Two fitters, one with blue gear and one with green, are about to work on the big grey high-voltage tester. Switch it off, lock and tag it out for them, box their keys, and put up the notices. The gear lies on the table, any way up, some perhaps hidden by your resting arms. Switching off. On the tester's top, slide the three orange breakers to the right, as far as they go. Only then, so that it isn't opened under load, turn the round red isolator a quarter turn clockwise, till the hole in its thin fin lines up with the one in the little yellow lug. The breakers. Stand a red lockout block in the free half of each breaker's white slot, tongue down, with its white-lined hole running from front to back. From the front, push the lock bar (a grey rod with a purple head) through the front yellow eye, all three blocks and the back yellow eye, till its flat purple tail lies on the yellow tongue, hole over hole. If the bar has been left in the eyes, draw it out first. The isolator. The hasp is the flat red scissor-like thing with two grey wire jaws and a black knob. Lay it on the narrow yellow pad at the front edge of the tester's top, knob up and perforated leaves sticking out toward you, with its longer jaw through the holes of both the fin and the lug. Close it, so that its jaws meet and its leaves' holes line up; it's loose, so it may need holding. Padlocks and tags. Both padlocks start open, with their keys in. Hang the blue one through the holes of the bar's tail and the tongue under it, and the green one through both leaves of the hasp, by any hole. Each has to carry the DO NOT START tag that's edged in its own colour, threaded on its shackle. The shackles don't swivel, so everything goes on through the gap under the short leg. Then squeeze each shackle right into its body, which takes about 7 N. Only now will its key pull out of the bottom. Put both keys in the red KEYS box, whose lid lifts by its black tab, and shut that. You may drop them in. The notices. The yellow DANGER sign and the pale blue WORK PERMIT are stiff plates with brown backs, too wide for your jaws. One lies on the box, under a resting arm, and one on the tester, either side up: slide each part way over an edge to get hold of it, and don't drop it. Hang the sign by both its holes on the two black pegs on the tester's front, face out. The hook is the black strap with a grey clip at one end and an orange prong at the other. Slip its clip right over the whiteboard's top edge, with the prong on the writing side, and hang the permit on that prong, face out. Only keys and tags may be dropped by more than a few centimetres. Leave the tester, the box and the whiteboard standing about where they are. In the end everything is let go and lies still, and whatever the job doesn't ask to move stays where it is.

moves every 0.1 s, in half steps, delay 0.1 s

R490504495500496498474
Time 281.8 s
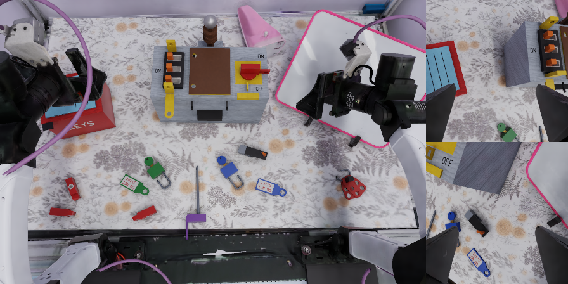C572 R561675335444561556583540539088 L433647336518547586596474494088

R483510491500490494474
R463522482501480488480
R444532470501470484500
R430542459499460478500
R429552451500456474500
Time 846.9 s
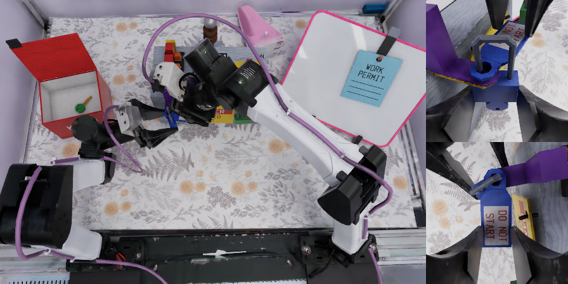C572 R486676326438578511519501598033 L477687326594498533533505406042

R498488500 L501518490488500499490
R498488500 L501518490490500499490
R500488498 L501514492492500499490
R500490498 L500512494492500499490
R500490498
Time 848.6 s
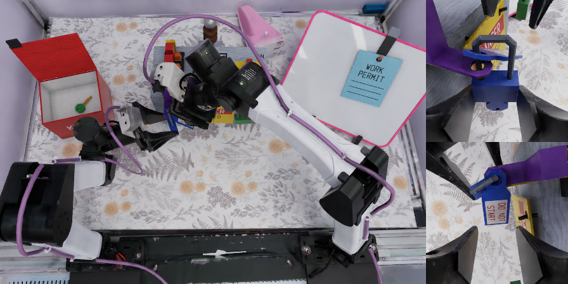C572 R486676326438577512519500598045 L477690325594500533533499406042

hold
hold
hold
R508484501
R514468499
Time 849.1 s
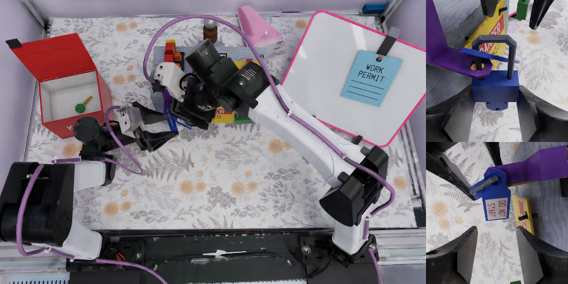C572 R486676326438577512519500598045 L477690325594500533533499406042

R520448497
R524430494
R516444503508514499500
R505468510512526497500
R493494516516538495500
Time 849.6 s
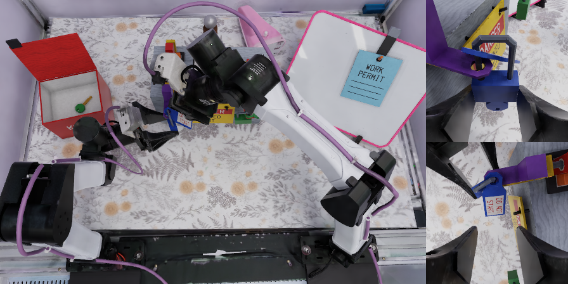C572 R488667326436575516522498598045 L477690325594500533533499406042

R478506525520546497500
R466508526522546501500
R466500530524548508500
R472488534525546512500
R478478535525546516500
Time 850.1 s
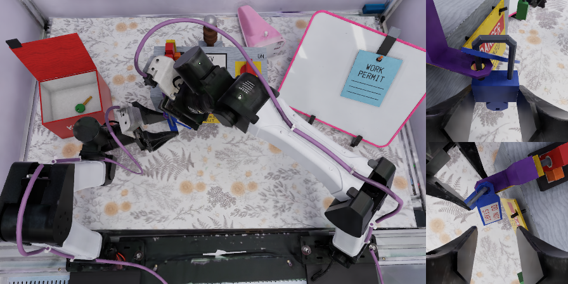C572 R484669327443574537544489589045 L477690325594500533533499406042

R478474531523542516500
R478474527523540518500
R479480521521538517500
R481486517519536515500
R483484515517536517500
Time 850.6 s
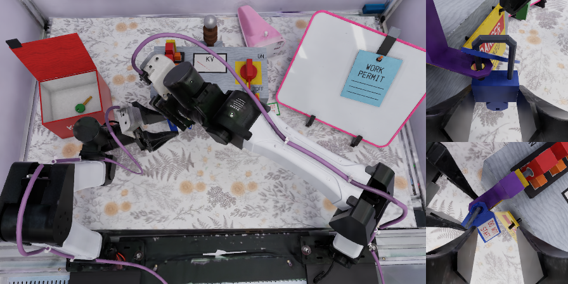C572 R480668329447565555562485577045 L477690325594500533533499406042

R483482517519536517500
R485486515517536519500
R487486513517536519500
R487488511517536519500
R489488509517536519500
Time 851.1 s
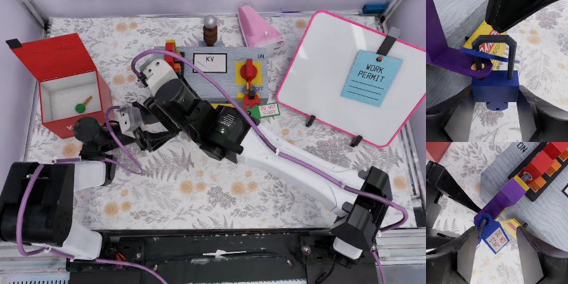C572 R477668329452557567575486565045 L477689325594500533533499406042

R492488507519536521500
R494488506517538523500
R498488504518538525481
R498484504518540525481
R500486502518540527485
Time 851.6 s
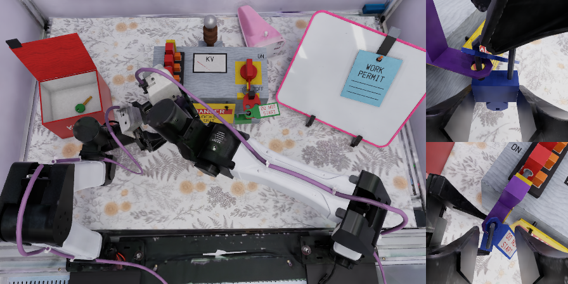C572 R475670327459548578586491551028 L477689325594500533533499406042

R500484500518540527500
R504488502517534523500
R506486504513528519500
R507484508511522513500
R507482508509516509500
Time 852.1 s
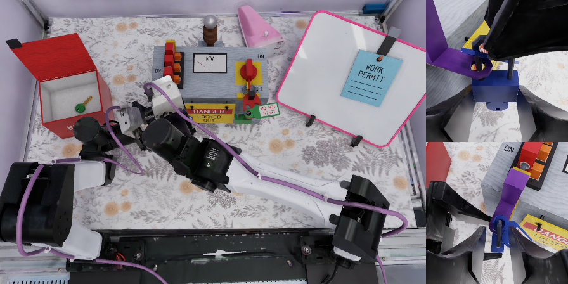C572 R474670326465539585592498538027 L477689325594500533533499406042

R508486506508512505500
R506492502506510502500
R506494502506508500500
R504496500504506500500
R504498502
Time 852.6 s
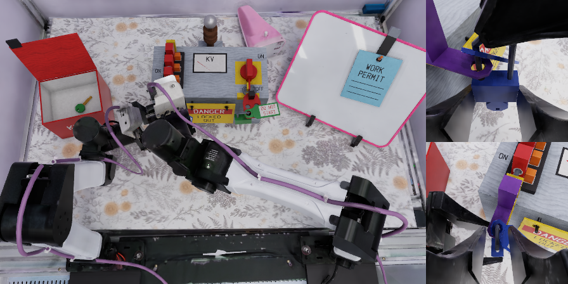C572 R475668327468535588594500534027 L477689325594500533533499406042

hold
hold
hold
hold
hold
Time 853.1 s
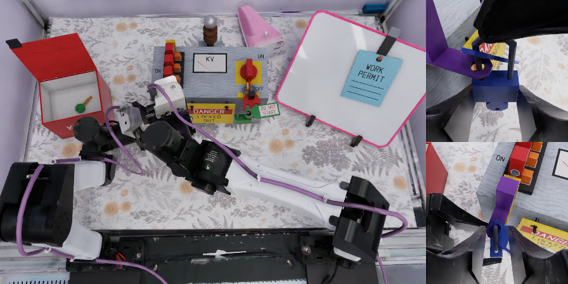C572 R475668327470535589595500532027 L477689325594500533533499406042

R500506498
R500510498
R498516496
R498516496
R496514494
R496514494
R494508496
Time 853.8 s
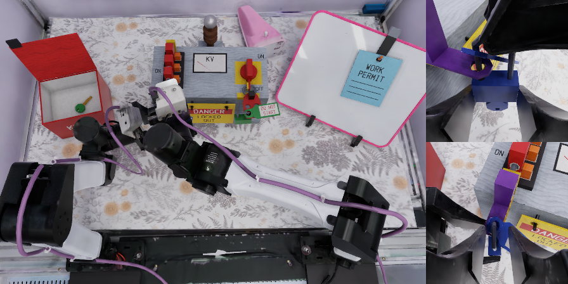C572 R476671327470535589595499533027 L477689325594500533533499406042

R494504496
R496500498
R496502498
R496502498500500502473
R496502498500500500473
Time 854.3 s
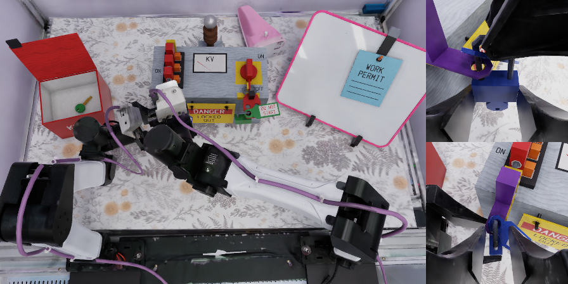C572 R475671326469535589595500533018 L477689325594500533533499406042

R498502498498500500483
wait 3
R500506498 L500494500
R500510498 L500490500
R498512498 L500486500
R498516498 L500482500
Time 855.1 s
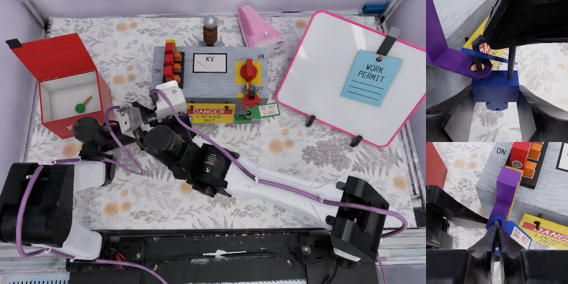C572 R475671326469535589595501532004 L477689325594500533533499406042

R498522500 L500480502
R498528500 L500478502
R498532500 L502474504
R500536500 L502472504
R500540500 L502472504506502498490
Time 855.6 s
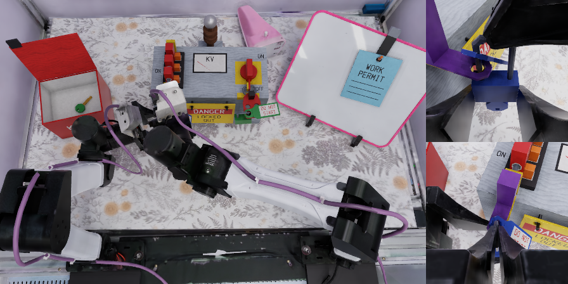C572 R475670326469533589595502532004 L477688324594501534534496406042

R500544498496498496496 L500472506508502499490
R500544498496498494496 L501472508508502499490
R500544498496498494496 L502472506510502499490
R502542498495498492496 L504472506510502499490
R502542498495498492496 L501470508510502499490
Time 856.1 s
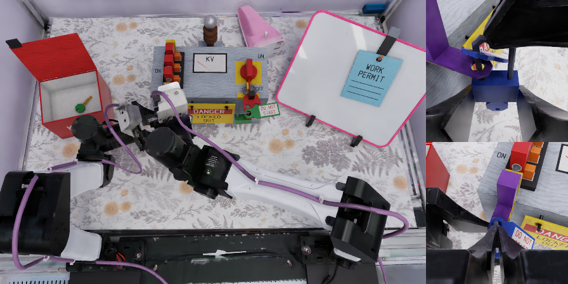C572 R475671326469531590595503531004 L477689324594502534534495406042

R502542498495498492496 L501472508510502499490
R500544496493498490496 L502474506510502499490
R500550496493496490496 L502480504508502499490
R500550494491496489496 L502484502508500499490
R500548494491496489496 L500486502508500499490
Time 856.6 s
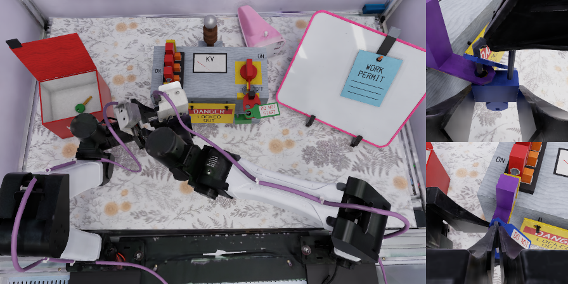C572 R475670327470530590595504531004 L477687325594501533533496406042

R500542496493496490496 L500488502508500499490
R502538496493496490496 L498490504508500499490
R502532496495496490496 L500490504508500501490
R502524496495496492496 L500490504510500501490
R502524496495496492496 L502492502510500501490
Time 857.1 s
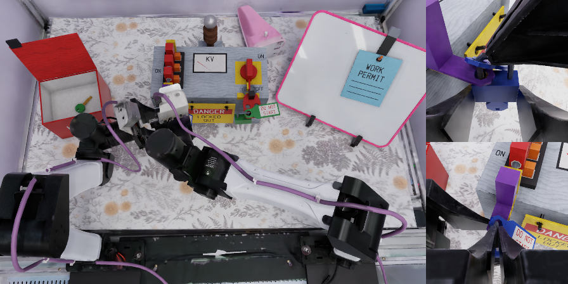C572 R475672327470531590595504530004 L477686325594500533533494406042

R502524496495496492496 L500492504510500501490
R502524496495496492496 L500492504510500501490
R502524496495496492496 L500492504510500501490
R502524496495496492496 L500492502508500501490
R502524496495496492496 L500492504508500501490
R502524496495496492496 L500492504508500501490
R502524496495496492496 L500492504508500501490
R502524496495496492496 L500492504508500501490
R502518496495496492496 L500496502504500500490
R502514496495496492496 L500500500500500500490
R502510496495496492496
R502504496495496492496
R500504496495496492496
R500504496497496492496
R500504496497496492496 L500500500500500500515
R500504496497496492496 L500500500500500500515
R500502496496496494496 L500502500498500500513
R500482500 L500518498486498499500
